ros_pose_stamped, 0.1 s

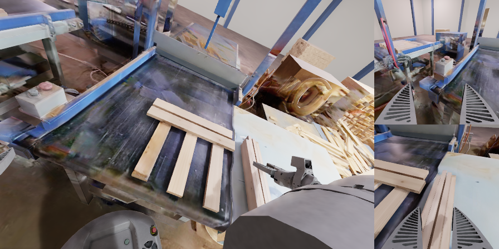R 187 -672 97, 69 -23 -68, -31 -95 1, 74. L 350 253 194, 93 -2 -38, -2 -100 0, 119. Base. Head -29 51. Camera 68 -4 613, 54 -48 -69, -35 -87 33
right_pose: {position: {x: 0.1870, y: -0.6719, z: 0.0971}, orientation: {x: 0.907, y: -0.141, z: 0.392, w: 0.064}}
right_gripper: {position: 0.0742}
left_pose: {position: {x: 0.3500, y: 0.2527, z: 0.1942}, orientation: {x: 0.830, y: -0.008, z: 0.558, w: 0.007}}
left_gripper: {position: 0.1189}
base: {forward: 0.0000, left: 0.0000, turn_left: 0.000}
head: {pan: -0.500, tilt: 0.886}

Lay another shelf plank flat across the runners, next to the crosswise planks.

right_pose: {position: {x: 0.1666, y: -0.6850, z: 0.0951}, orientation: {x: 0.897, y: -0.175, z: 0.399, w: 0.081}}
right_gripper: {position: 0.0748}
head: {pan: -0.500, tilt: 0.884}
